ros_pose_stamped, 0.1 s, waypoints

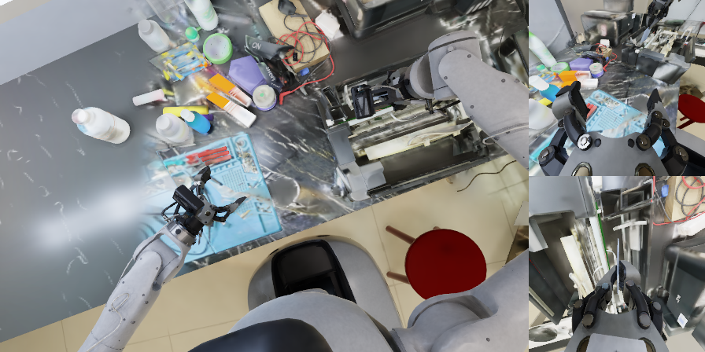R 467 -352 170, 20 25 -95, 98 -12 17, 2. L 391 70 181, 52 -84 -17, -85 -53 1, 103. Camera 276 -103 1005, 12 10 -99, -31 -94 -13
right_pose: {position: {x: 0.4672, y: -0.3517, z: 0.1703}, orientation: {x: -0.732, y: -0.661, z: -0.160, w: 0.028}}
right_gripper: {position: 0.0023}
left_pose: {position: {x: 0.3911, y: 0.0699, z: 0.1805}, orientation: {x: 0.671, y: -0.368, z: 0.562, w: 0.315}}
left_gripper: {position: 0.1033}

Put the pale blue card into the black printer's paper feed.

right_pose: {position: {x: 0.4728, y: -0.3569, z: 0.1533}, orientation: {x: -0.730, y: -0.670, z: -0.130, w: 0.050}}
right_gripper: {position: 0.0000}
left_pose: {position: {x: 0.3911, y: 0.0702, z: 0.1800}, orientation: {x: 0.671, y: -0.367, z: 0.564, w: 0.312}}
left_gripper: {position: 0.1038}
